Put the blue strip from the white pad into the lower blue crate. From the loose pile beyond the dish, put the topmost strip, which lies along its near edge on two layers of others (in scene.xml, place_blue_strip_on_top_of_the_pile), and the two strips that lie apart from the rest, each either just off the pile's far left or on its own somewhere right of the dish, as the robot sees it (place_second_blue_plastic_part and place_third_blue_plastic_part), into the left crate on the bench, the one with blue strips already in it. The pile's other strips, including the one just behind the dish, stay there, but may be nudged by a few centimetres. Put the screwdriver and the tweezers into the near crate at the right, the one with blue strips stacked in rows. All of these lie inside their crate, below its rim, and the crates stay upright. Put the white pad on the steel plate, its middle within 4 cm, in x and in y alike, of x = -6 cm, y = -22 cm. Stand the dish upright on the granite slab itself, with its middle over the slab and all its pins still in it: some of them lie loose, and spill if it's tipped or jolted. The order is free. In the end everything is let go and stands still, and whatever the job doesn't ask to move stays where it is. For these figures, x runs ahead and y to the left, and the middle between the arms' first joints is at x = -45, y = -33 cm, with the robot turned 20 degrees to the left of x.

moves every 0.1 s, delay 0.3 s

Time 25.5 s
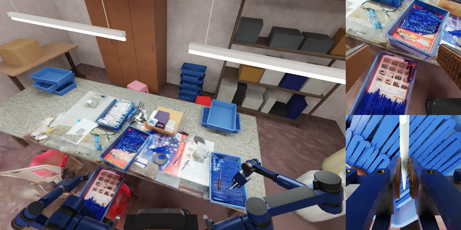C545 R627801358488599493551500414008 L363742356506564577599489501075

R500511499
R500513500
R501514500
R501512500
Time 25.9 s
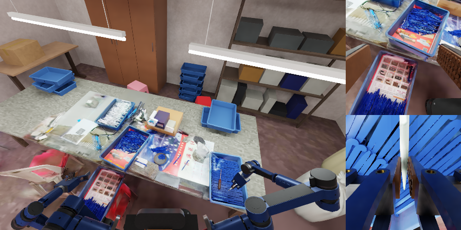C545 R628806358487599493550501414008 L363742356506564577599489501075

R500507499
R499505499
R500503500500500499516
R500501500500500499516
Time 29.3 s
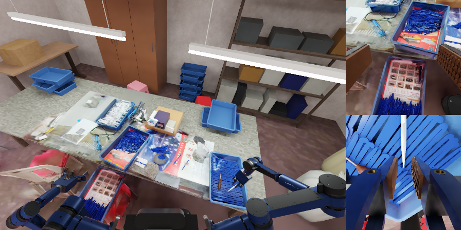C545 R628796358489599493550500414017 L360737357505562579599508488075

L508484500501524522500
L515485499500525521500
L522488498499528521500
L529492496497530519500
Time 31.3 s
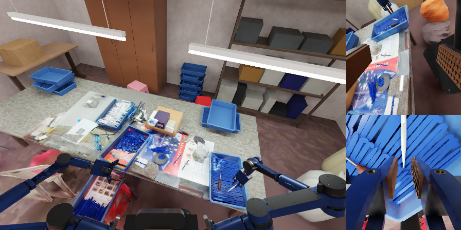C545 R628796358489599493550500414017 L436729349588548498475543413075

L520534507488494490500
L517535506488493492500
L514534503490493494500
L512533500491493495500
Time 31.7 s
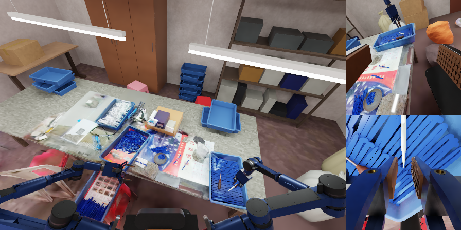C545 R628796358489599493550500414017 L448740354596529497488532406075

L510530499491494496500
L507525498493496497500
L505517498496497499500
L503510499497498500500
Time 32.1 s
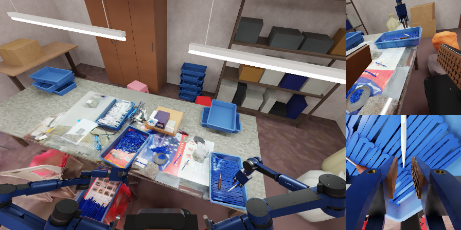C545 R628796358489599493550500414017 L453755356598520505501519402075

L501503499
hold
hold
hold
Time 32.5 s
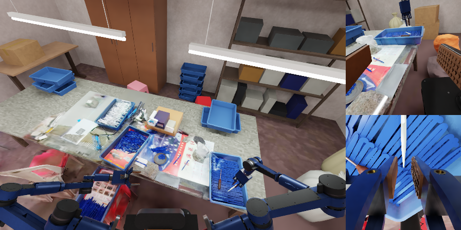C545 R628796358489599493550500414017 L455761356598519507505513401075

hold
L503503509500498500500
L508511532498494500500
L516521557496489500500
L524528573494485501500
L531531576491485501500
L536531570489486501500
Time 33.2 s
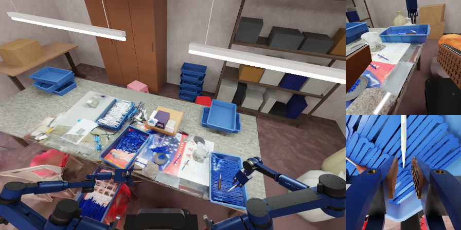C545 R628796358489599493550500414017 L456766366597520514512510401075

L538528557489488501500
L534522539491492501500
L523513521495496500500
L510504507
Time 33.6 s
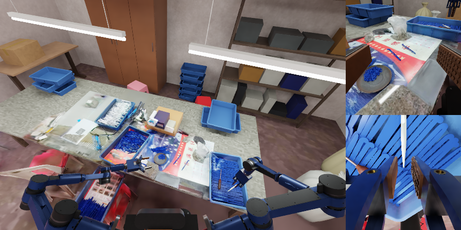C545 R628796358489599493550500414017 L468780397591526533535497406075

L504500499
hold
hold
hold
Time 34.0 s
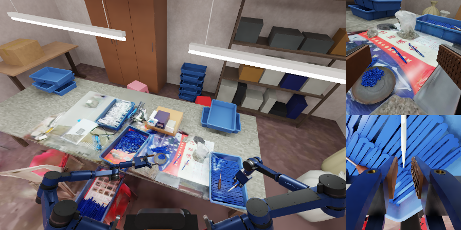C545 R628796358489599493550500414017 L476784405589528536540491409075

L499503505500499501500
L497511519500496504500
L494520537501493508500
L493526551501491511500
L492530557499490513500
L492530557498491514500
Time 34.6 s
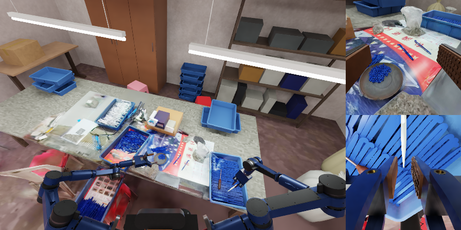C545 R628796358489599493550500414017 L474788412586532540545493411075

L494528553497491515500
L497524545495492515500
L502520535493494513500
L508514524492497510500
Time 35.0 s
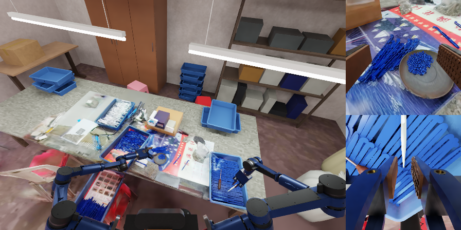C545 R628796358489599493550500414017 L468802436570550551558502418075

L515506512491498507500
L516502506491499506500
L517499501493501504500
L515497498494501502500
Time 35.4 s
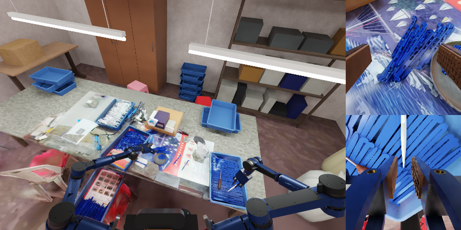C545 R628796358489599493550500414017 L468811449555568549563505423075

L510497498497501501500
L505499499
hold
hold
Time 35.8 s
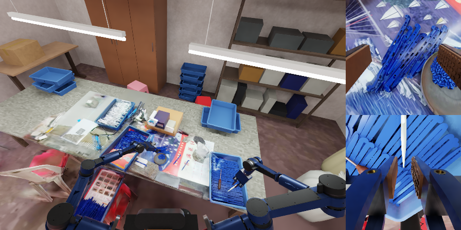C545 R628796358489599493550500414017 L474810449551576541562500422075

hold
hold
L500504500500501500460
L500507500500502500460
L500507500500501500460
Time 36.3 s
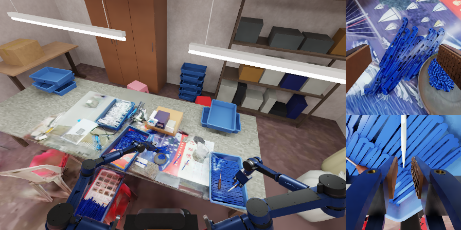C545 R628796358489599493550500414017 L476810449551576541562500422075

L501506500500501500475
L501506499500501500492
L500505499
L500505499500501500500
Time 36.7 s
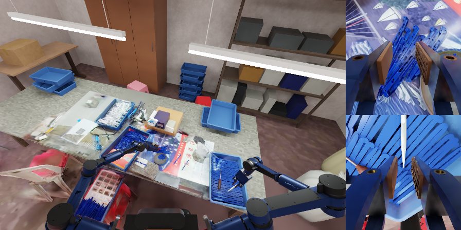C545 R628796358489599493550500414017 L476812450552575540560501420025

L500505500
L500504500500501500500
L501503499
L501503500
